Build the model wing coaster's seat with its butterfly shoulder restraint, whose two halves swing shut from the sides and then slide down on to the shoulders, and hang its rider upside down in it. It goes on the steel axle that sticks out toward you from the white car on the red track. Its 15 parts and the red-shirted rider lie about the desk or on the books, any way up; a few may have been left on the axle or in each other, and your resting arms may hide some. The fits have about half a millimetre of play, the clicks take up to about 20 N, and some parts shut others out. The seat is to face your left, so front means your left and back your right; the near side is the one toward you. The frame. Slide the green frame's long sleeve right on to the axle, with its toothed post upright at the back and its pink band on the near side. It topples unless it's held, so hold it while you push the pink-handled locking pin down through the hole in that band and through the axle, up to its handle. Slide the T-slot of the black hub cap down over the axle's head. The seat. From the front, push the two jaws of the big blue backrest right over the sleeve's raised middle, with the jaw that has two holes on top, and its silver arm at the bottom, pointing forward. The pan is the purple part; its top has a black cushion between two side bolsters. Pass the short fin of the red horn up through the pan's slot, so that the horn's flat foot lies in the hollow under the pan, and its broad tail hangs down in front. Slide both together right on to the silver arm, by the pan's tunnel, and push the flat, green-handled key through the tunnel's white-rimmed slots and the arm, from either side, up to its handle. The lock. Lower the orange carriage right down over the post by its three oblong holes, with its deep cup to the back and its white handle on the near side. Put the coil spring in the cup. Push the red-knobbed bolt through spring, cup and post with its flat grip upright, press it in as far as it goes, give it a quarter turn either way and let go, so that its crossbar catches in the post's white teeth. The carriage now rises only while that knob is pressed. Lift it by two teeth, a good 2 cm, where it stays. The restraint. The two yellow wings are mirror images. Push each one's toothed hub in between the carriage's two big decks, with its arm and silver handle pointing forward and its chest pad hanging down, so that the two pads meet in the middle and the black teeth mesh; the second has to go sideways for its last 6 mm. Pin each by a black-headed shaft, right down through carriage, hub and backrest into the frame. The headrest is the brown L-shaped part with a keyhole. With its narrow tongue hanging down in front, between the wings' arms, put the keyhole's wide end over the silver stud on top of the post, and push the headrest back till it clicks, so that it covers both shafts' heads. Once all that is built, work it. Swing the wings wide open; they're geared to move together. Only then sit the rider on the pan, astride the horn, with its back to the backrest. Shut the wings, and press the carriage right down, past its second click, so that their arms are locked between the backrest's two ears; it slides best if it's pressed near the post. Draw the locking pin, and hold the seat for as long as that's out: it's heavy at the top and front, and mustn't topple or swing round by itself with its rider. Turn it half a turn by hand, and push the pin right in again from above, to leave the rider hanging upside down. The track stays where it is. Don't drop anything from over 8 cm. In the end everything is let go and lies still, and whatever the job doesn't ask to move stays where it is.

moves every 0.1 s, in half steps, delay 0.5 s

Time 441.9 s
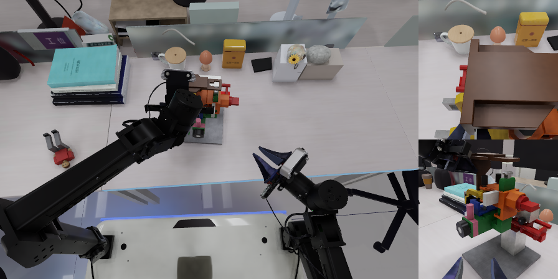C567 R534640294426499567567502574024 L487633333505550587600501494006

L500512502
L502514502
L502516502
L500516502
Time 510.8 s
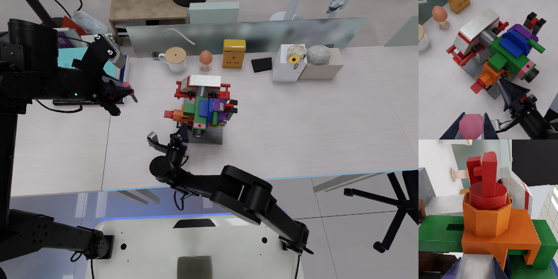C567 R483673330522502597512401500025 L457612321556569545563500422015

R510496505500506496490
R510496505500506496490
R510494505500506496490
R510494505
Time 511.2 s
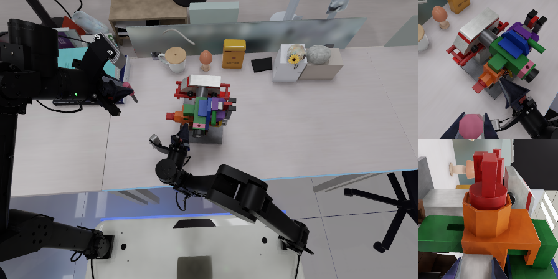C567 R485674330522500597502400500025 L457612321556569545563500422015

R508494504
R508494502
R506494502
R506496502
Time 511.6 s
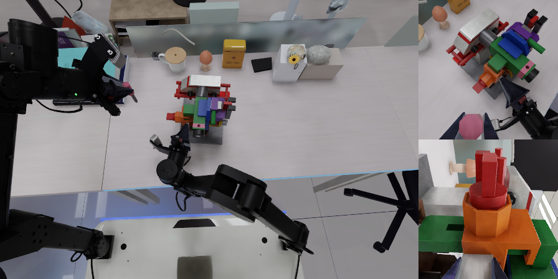C567 R485674330523500597499400500025 L457612321556569545563500422015

R504496500 L522510507
R502496500 L543520514
R504496500 L557528519
R504496500 L559532521500496502490
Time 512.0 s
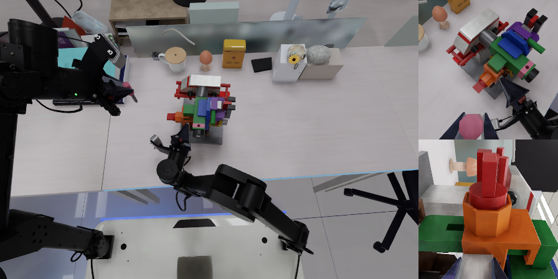C567 R485674330523500597498400501025 L457612321556569545563500422015

R502498498 L549528519
L549526513
L556528509502494500490
L560530507
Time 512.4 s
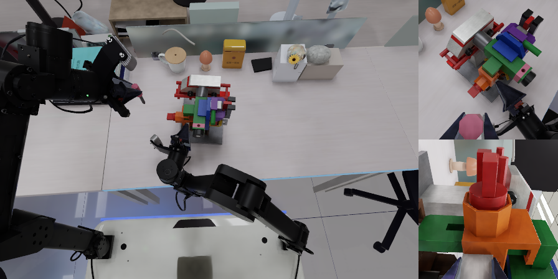C567 R485674330524500597498400501025 L464615322557570543561499421015

L560528505504494498490
L560530503504494498490
L558528501504494498490
L550526499504494498490
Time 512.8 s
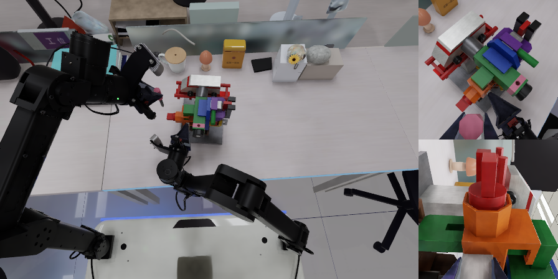C567 R485674330523500597498400500025 L476622324556571543561499421015

L540524498504494498490
L532520500504494498490
L524514501504494498490
L514504505504496498490
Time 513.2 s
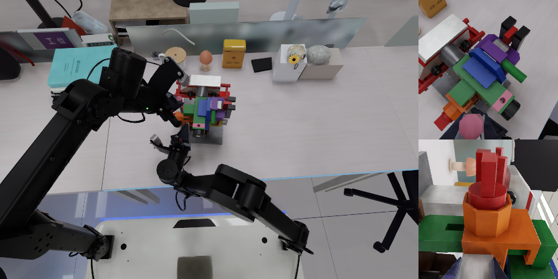C567 R485674330523500597498400500025 L488629322556570543561499421015

L506506504
L502510506
L500514504
L500506504
